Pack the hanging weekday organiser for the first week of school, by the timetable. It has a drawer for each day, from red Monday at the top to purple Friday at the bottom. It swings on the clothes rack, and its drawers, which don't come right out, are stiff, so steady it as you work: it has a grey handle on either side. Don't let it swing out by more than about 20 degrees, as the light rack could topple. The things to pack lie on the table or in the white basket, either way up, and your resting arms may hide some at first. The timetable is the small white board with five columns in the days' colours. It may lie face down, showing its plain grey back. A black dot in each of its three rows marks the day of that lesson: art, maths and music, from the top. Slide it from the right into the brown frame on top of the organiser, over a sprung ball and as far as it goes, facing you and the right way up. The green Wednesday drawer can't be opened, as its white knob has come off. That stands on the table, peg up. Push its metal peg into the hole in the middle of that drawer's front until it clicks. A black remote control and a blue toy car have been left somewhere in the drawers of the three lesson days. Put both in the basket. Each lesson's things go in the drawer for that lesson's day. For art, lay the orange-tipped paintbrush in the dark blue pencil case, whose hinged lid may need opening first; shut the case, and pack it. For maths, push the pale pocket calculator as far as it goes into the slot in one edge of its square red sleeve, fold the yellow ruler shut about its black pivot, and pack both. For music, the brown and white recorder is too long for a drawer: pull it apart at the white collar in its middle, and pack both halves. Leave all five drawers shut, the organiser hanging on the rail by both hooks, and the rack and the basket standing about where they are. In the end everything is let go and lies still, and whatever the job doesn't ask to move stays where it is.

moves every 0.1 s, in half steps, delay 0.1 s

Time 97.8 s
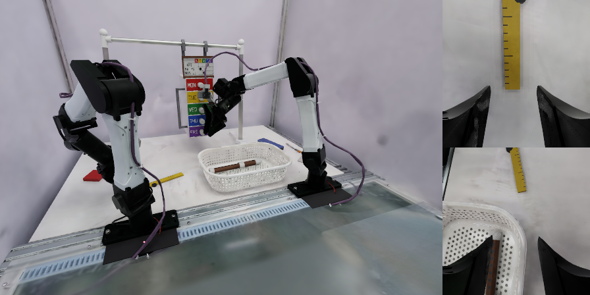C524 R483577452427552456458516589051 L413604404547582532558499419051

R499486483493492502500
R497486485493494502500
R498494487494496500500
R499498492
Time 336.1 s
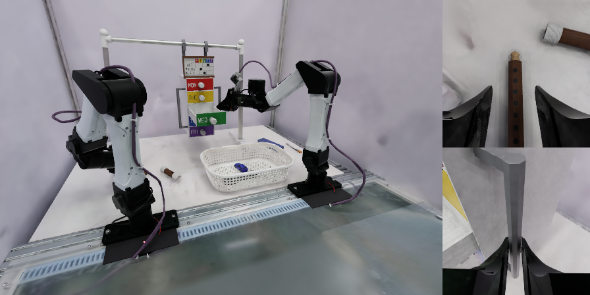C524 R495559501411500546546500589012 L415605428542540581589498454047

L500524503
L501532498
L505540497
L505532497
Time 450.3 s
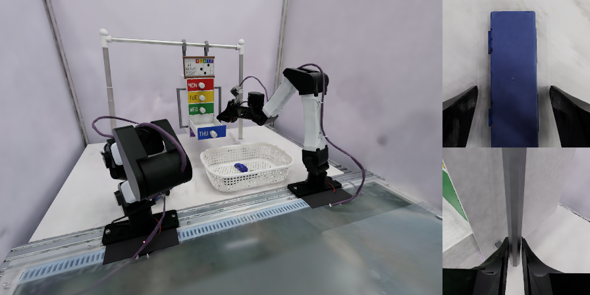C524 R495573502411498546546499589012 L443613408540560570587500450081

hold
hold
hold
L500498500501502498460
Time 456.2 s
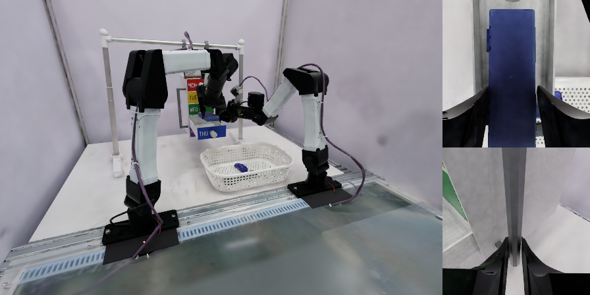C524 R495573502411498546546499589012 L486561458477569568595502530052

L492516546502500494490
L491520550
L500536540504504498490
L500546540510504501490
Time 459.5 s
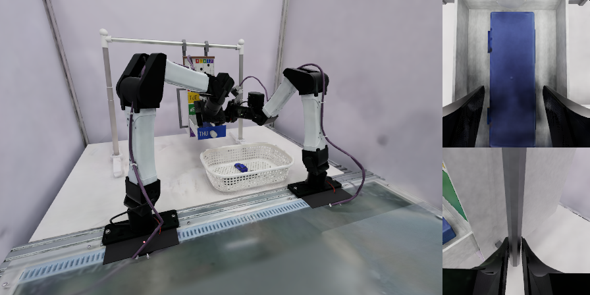C524 R495573502411498546546499589012 L484573465475558577595499531066

hold
L500478500
L500452500
L502426494
L502412488501500498500
L505434457507498495500
L510458427514496493500
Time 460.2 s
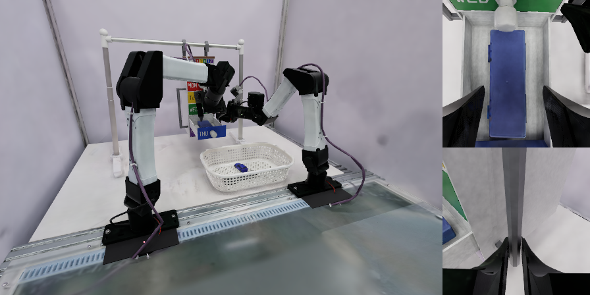C524 R495573502411498546546499589012 L486561466477556580595496530066

L510472414518494489500
L512478411524492484500
L512480421528488482500
L513486432528486482500
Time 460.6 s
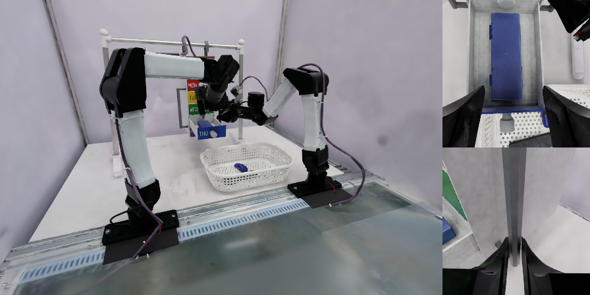C524 R495573502411498546546499589012 L489556451481548586595488528066

L518488432532484477474
L517492430536482476474
L509498442532484477481
L505524457532484475500
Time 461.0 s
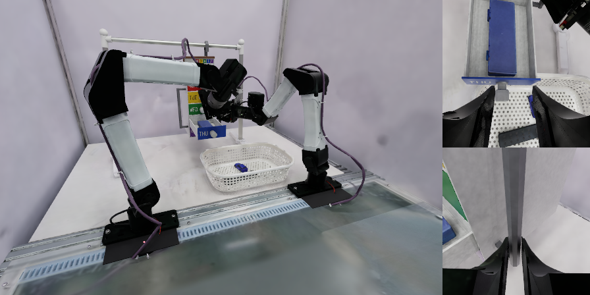C524 R495573502411498546546499589012 L494555438484537592593476526040

L499544473532482472500
L497554482529484475500
L505550491525488477500
L506536502522490477500
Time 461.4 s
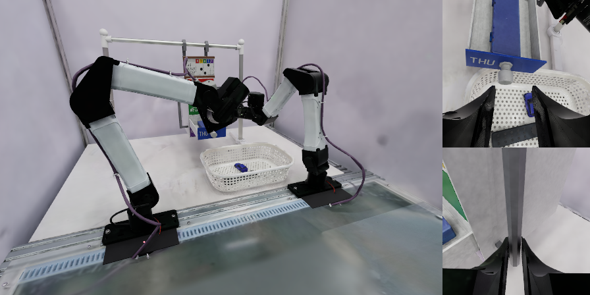C524 R495573502411498546546499589012 L493563433482527595590465526040

L504530508519492477500
L504526508516494482500
L505522507513496485500
L506518505509496489500
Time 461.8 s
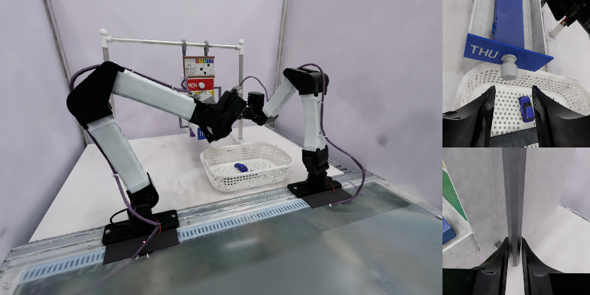C524 R495573502411498546546499589012 L493568433482521596585455526040

L503520503506498492500
L503522503505498497500
L502528501
L503528500503500500500
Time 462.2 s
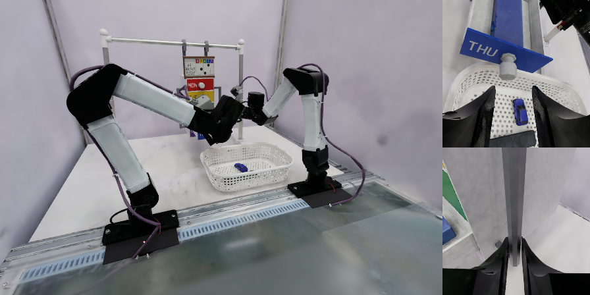C524 R495573502411498546546499589012 L493570434482518597582449525040

L503524500
L503524500
L502518501498500506500
L500518500496500507500
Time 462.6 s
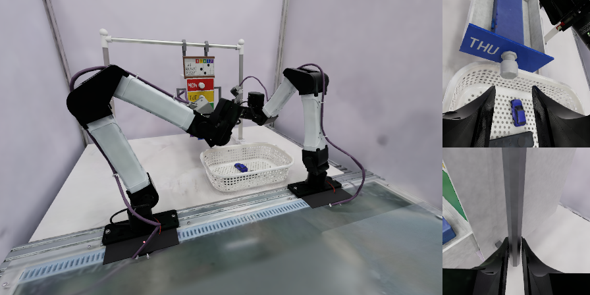C524 R495573502411498546546499589012 L493570434482516597581446524040

L500522500497500510500
L500522500497500510500
L500520500497500510500
L500518500496500507500
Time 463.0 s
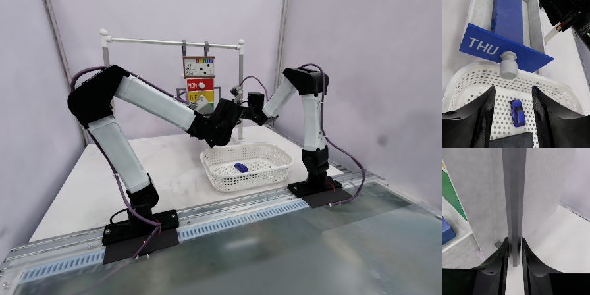C524 R495573502411498546546499589012 L493572434482517597582448524040

L498510499
L498504499
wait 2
L498504499
hold
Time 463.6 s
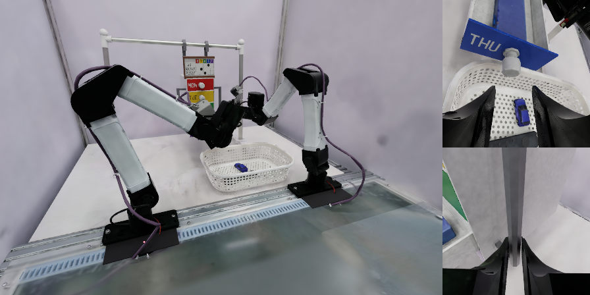C524 R495573502411498546546499589012 L493572434482517597583449525040

hold
hold
hold
hold
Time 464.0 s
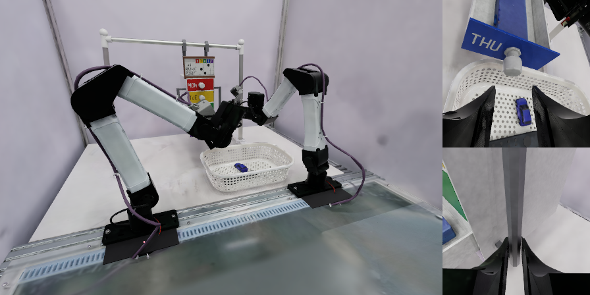C524 R495573502411498546546499589012 L493573434481517597583450525040

hold
hold
L498502512
L496504523503500500500
L493504533
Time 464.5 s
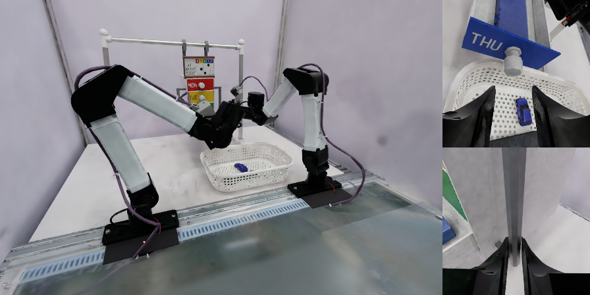C524 R495573502411498546546499589012 L493574434481517597583451525040

L494498542
L498490546502504494500
L504486545504508493500
L507488535502508494500
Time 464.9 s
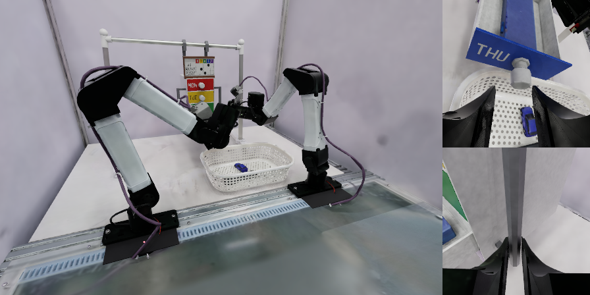C524 R495573502411498546546499589012 L490575439479517596583451527040

L509490523503508497500
L512490513503508497500
L512490508503508497500
L509492508501506496460
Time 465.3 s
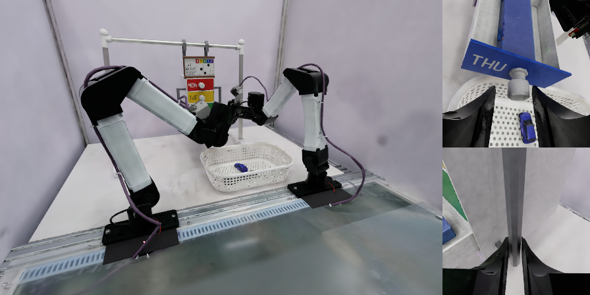C524 R495573502411498546546499589012 L490575441479516597583450526040

L509492508501506496460
L505494507500504497473
L502496504499502502477
L502496504499502502477
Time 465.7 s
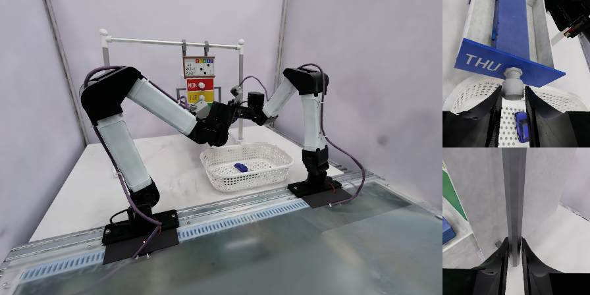C524 R495573502411498546546499589012 L491574442481516597582449524023

L502496504499502502477
L500496503
L500496503
R496504492498496499490 L496494515
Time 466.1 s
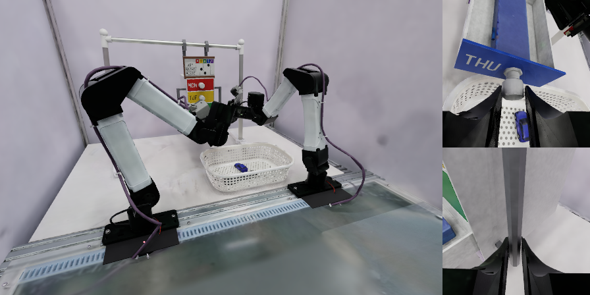C524 R495573503412498547547499588012 L491574442482516597583449524024

R493506486496492499490 L492494528
R491510479494490498490 L484492552
R488512474494486498490 L479490574
R489512475493486499490 L475488589
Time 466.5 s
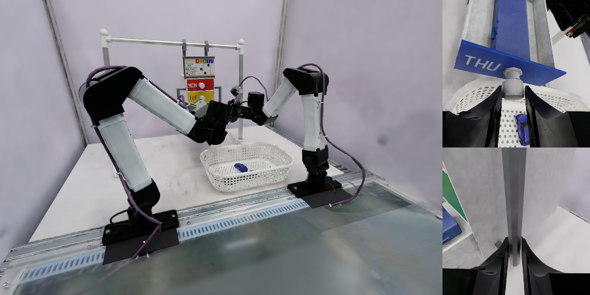C524 R495573503412498547547498588012 L490575447484518597583450523024

R489512475493486499490 L472488595
R489512475493486499490 L474488593506498500490
R489512475493486499490 L474488593506498500490
R489512475493486499490 L474488593506498500490
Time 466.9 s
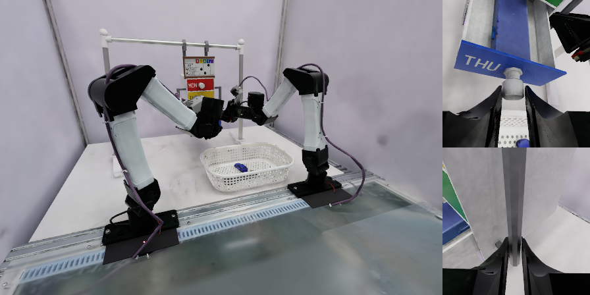C524 R495573503412498547547498588012 L485574461484518597583450523024

R489512475493486499490 L472488595
R489512475493486499490 L472488595
R489512475493486499490 L474488593
R488512474493486499490 L481490565
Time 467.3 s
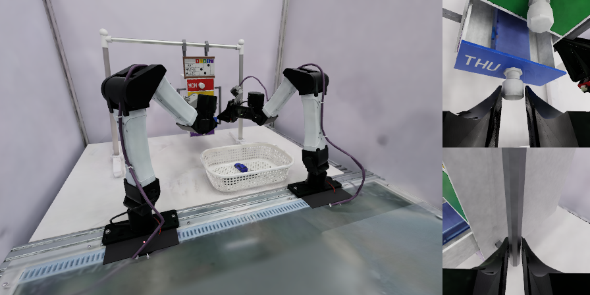C524 R495573503412498547547498588012 L481574475484518597583450523024

R489512475493486499490 L483490557
R489512475493486499490 L486492551
R489512475493486499490 L488492542
R489512473491486498490 L482484537508494496490
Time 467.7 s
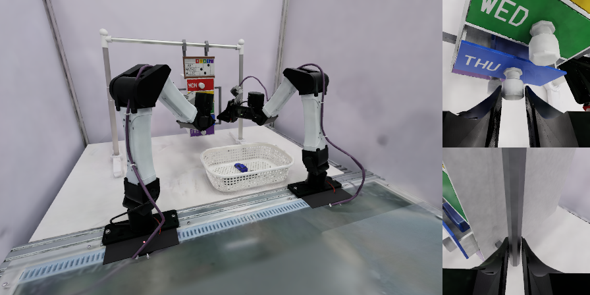C524 R495573503412498547547498588012 L479574482484518597583450523024

R489514473491486498490 L480478527511490496490
R489512473491486498490 L479478524511490496490
R486516464491482498490 L476474525512488495490
R482518459490480497490 L472470524512486495490
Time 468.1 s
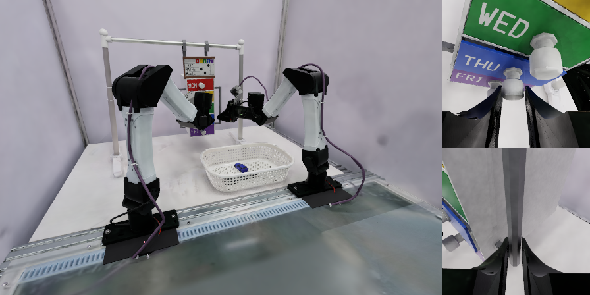C524 R495573503412498547547498588012 L479573484484517597583450523024

R482520459490478497490 L473470522512486495490
R482518459490480497490 L475470521512486495490
R482518459490480497490 L476472519512486495490
R486516464491482498490 L479474516512488495490
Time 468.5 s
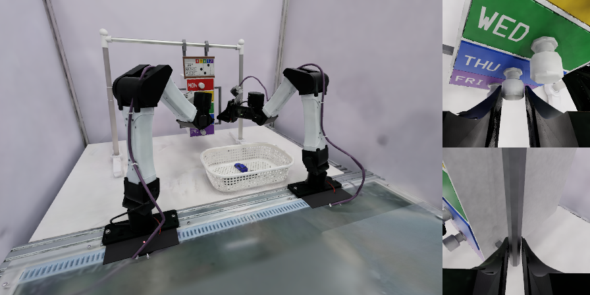C524 R495573503412498547547498588012 L478573484484517597584450523024

R488514471491486498490 L483476514510488495490
R491512477493488499490 L486480514510490495490
R493510481494490498490 L488482511508490496490
R494508485496492499490 L491484511507492495490
R494508485496492499490 L491484511507492495490
R494508485496492499490 L491484511507492495490
R494508485496492499490 L491484511507492495490
R494508485494492498490 L491484511507492495490
R494508485496492499490 L491484511507492495490
R494508485496492499490 L491486511507492495490
R494508485496492499490 L491486508507492495490
R494508485496492499490 L491486508507492495490
R493508484496492499490 L492486506507492495490
R493508484496492499490 L492484506507492495490
R493508484494492498490 L490486505507492495490
R493508484494492498490 L490486505507492495490
R493508484494492498490 L490486505507492495490
R493508484494492498490 L490486505507492495490
R493508484494492498490 L490486505507492495490
R496504492497496500490 L495494503504496498517
R500500500500500500490 L500502500500500500517
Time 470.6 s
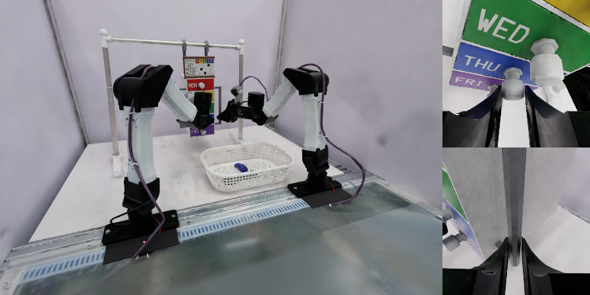C524 R495573503412498547547498588012 L478573485484517597584450523024

L500502500500500500516
R505500507504504498490 L510504495
R505500510504506498490 L522502468
R505500510505506497490 L530504446
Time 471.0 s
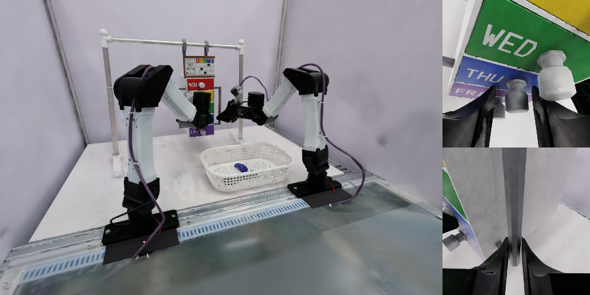C524 R495573501410498544544501590012 L476573486481517597583451525039

R505500510505506497524 L536506423
R505500510505506497524 L539502405500506497500
R507498511504506498522 L533492397501504496530
R506480518512510502500 L518490392501502493530
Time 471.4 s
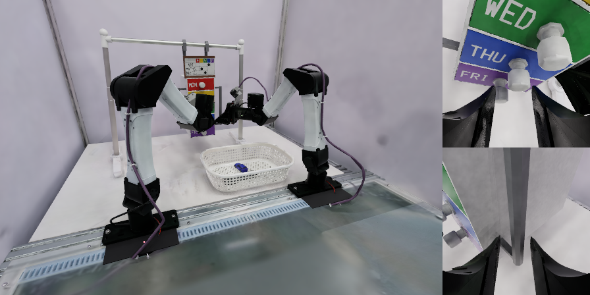C524 R495576500409504542542504591035 L480574477482517597585452524047

R528472510516510506505 L505492389501500493522
R549472497516510506505 L499498384500500494500
R548472496513510506500 L500506411
R553454493516508509531 L502516442495500496500
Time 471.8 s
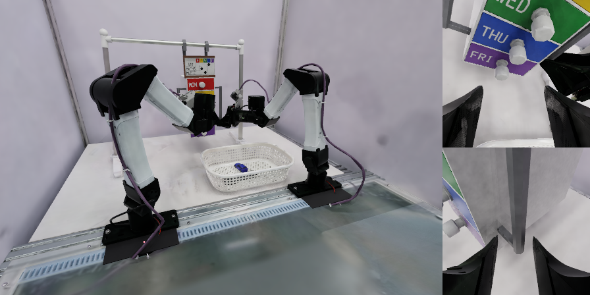C524 R499581497410507543543505590039 L480569463481513597583449523069

R551440493519506511530 L504526467493502499500
R549448489518504510521 L506534474490504499500
R541450485516502509500 L509534474490506499500
R530452486516500509500 L511534475490506499500
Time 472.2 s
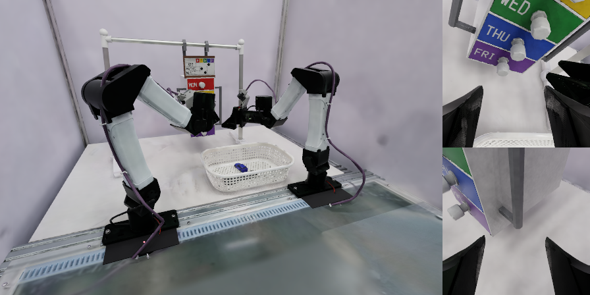C524 R505578494411506544545504589069 L479568462480513597582448524069

R526456485514498509500 L508528478492506501500
R523458488512498508500 L509512484
R521462491512500508500 L505498491
R519464493510500506500 L503494497
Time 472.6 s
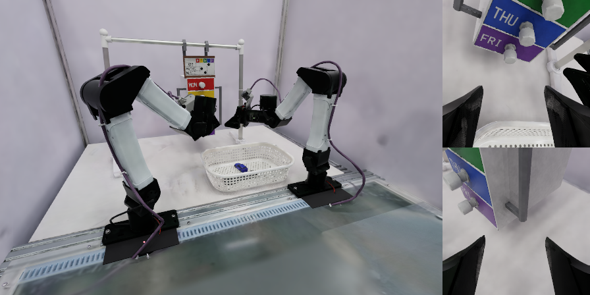C524 R508576491410504543543503590069 L480572459481517597583450525069

R518468491509500505500 L503498500
R521470494508502506500 L504502501
R519474496506502505500 L504502501
R516480500505502504500 L504502501
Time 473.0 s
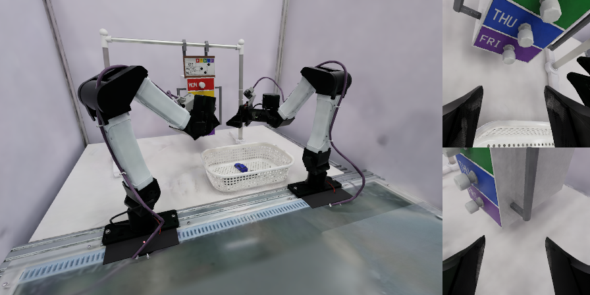C524 R510574489409503542542502591069 L480571459481516597583449524069

R512480505505502504500 L503502503
R509482508505504504500
R509482508505504504500
R509482508505504504500
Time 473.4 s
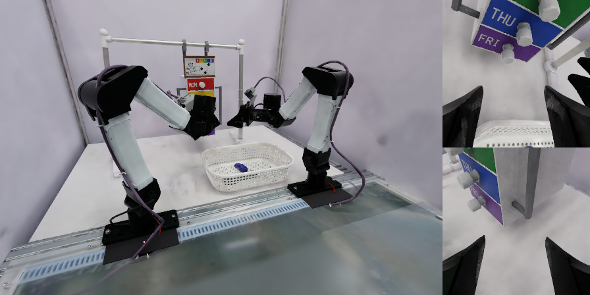C524 R510574488409503541541502591069 L480572459482516597583449524069

R509482508505504504500
R508482506505504504500
R503486505505502504500
R500492503
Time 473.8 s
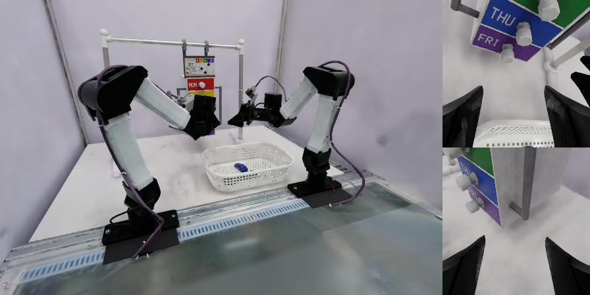C524 R511573489409501542542501591069 L480572459482516597583449524069

R500494503
R500494503
R500496503
hold
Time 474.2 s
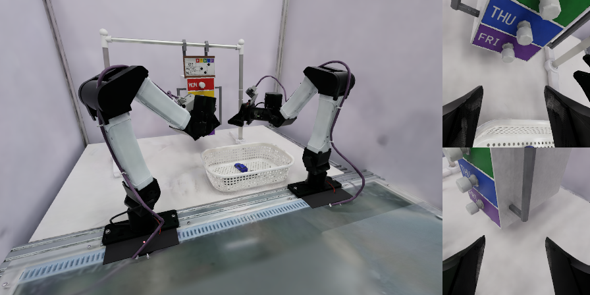C524 R511572489409500542542501591069 L480572459482517597583450524069

hold
hold
R500504500
R500506500
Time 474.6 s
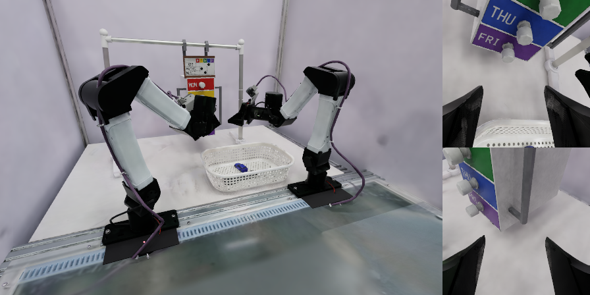C524 R511571489409499542542500591069 L480572459482517597583449524069

R500506500
R500506500
R500504500
R499504502
R499504502
R499504502
R499504502
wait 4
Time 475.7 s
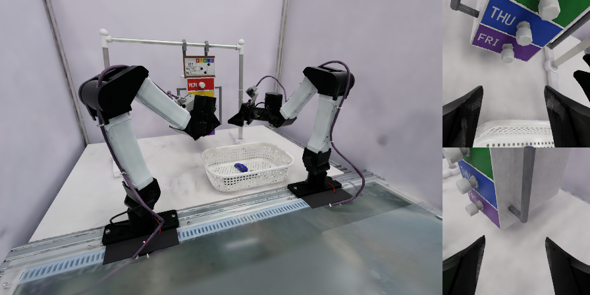C524 R511572489409500542542501591069 L480572459482516597583449524069

hold
hold
hold
hold
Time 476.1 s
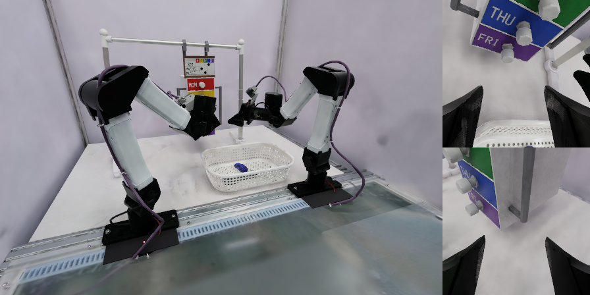C524 R511572489409500542542501591069 L480572459482516597583449524069

done
